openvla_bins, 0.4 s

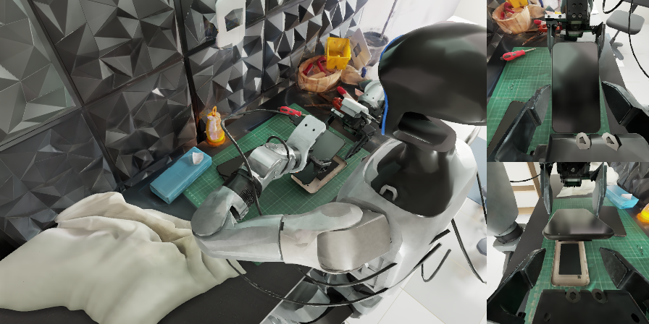R 219 -38 793, -66 75 -3, -66 -57 49, 82. L 163 -17 747, 62 -8 78, 68 55 -48, 74. Camera 663, 0 -62 -78

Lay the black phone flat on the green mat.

107 124 102 92 97 153 255 112 119 102 166 161 99 190
